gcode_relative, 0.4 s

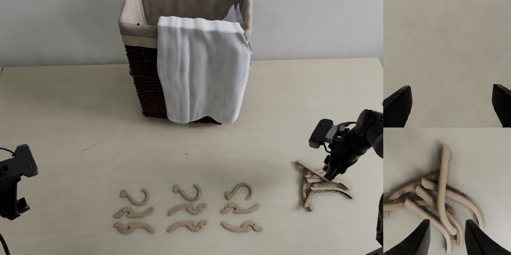R 299 -388 97, 1 0 -100, 76 -64 0, 33. L 205 427 124, 2 2 -100, -84 -54 -2, 79. Camera -2 3 855, 48 -1 -88, 0 -100 1

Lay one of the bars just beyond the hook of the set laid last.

T1 G91 G1 X-5.9 Y-2.9 Z-11.2 A-0.4 B0.1 C5.4 S23.7
T2 G91 G1 X0.0 Y0.0 Z0.0 A0.0 B0.0 C0.0 S80.2
